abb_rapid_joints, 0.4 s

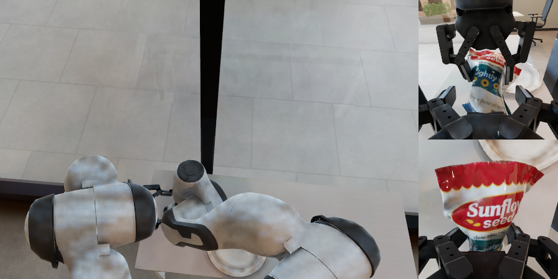R joints 36 23 6 -127 3 153 82, 415 136 145, 0 9 -100, -100 -2 0, 59. L joints -9 32 30 -137 -79 91 127, 414 187 154, 10 -94 -32, -99 -9 -5, 85. Camera 80 54 1240, 49 1 -87, 6 -100 2
T_ROB_R: MoveAbsJ [36.3,23.1,5.7,-126.7,3.3,152.7,82.3], vmax, fine, tool0;
T_ROB_R: g_MoveTo 59.0;
T_ROB_L: MoveAbsJ [-8.7,31.7,30.0,-137.1,-78.7,91.1,126.5], vmax, fine, tool0;
T_ROB_L: g_MoveTo 84.9;

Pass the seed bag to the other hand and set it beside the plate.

T_ROB_R: g_MoveTo 19.2;
T_ROB_L: MoveAbsJ [-10.7,30.5,28.9,-139.3,-81.4,94.9,128.1], vmax, fine, tool0;
